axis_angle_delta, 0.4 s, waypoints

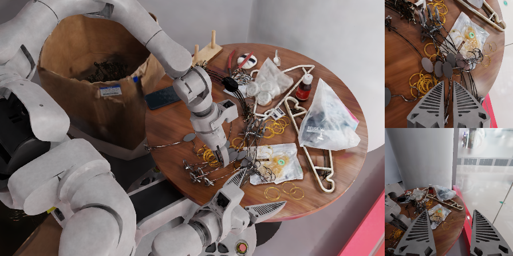R 369 -265 212, 93 -1 -36, 0 -100 2, 119. L 432 -73 47, 13 -26 -96, -15 -96 24, 21. Camera -78 -486 1104, 40 44 -80, 73 -68 0

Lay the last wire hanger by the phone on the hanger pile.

left position: -1.1 3.2 3.1; rotation: 0.76 -0.21 -0.62 5.1; gripper: 2.2
